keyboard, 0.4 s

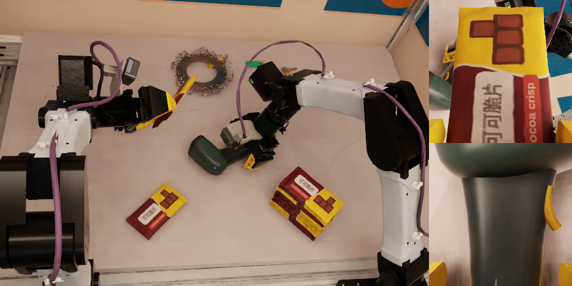R 188 861 617, -42 90 -14, -51 -10 85, 66. L -6 672 566, 89 26 37, 38 -87 -31, 66. Camera 887, 12 80 59, 99 -14 0

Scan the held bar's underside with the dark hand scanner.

R> d1 s1 x6 L> x42
